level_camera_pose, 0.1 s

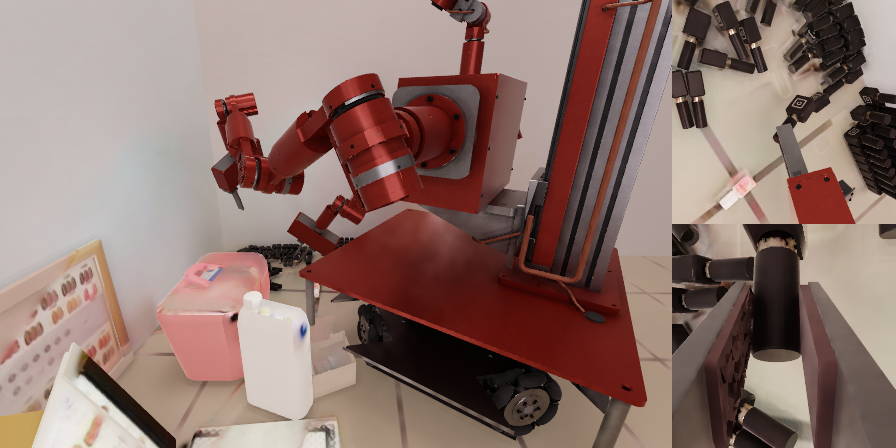R -135 512 1069, -47 78 42, 83 55 -10, 15. L -273 272 1009, 4 86 51, 46 -47 76, 94. Camera 611, 0 34 94, 100 0 0
R466628517453578542583555490015 L432568502504586551546453576094

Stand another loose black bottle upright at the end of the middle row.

R469627519462579548563560451000
